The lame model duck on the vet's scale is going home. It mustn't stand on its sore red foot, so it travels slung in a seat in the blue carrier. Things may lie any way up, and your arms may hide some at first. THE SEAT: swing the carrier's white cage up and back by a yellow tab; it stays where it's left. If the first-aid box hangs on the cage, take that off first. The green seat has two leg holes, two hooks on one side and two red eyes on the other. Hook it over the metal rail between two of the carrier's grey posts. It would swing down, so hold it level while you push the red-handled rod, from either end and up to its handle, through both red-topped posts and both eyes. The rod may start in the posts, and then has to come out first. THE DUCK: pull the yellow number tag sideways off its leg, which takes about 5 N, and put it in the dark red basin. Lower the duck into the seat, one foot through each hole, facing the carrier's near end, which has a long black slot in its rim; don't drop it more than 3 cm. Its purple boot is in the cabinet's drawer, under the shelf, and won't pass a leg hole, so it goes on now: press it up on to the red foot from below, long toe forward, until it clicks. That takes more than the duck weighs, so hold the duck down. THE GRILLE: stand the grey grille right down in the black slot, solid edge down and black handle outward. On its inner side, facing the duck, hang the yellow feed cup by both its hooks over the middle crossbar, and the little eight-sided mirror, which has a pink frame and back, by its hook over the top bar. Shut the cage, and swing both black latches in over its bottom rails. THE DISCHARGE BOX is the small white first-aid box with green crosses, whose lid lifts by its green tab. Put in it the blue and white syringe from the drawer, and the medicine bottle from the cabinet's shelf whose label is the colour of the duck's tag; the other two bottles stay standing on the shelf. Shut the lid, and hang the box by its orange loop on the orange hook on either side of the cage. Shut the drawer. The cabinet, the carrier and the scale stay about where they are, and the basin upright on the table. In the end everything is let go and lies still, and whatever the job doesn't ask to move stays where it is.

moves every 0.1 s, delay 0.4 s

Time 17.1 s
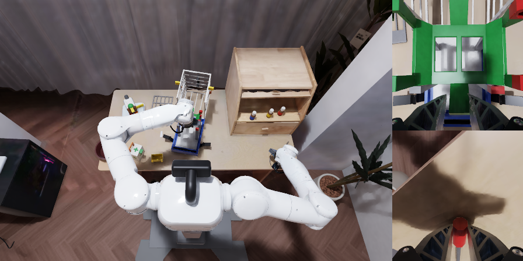C561 R627816379524591533420499560015e615721285 L489775407504596526598501482022e414705359

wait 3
R499485500
R499469500
R472471499506498507490
R448481496512498514490
R436489491513498518490
R436489493513497518490
R436489493512497518490
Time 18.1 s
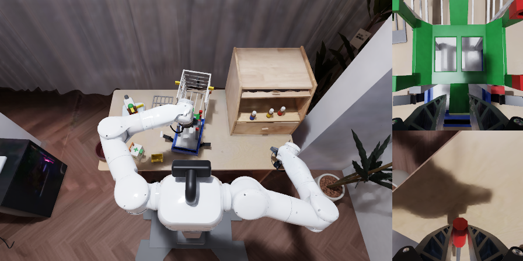C561 R626808380523591534420498560015e614721281 L489775407504596526598501482022e414705359

R436488493511497518490
R436488493511497519490
R436489492511497519490
R436490492510497519490
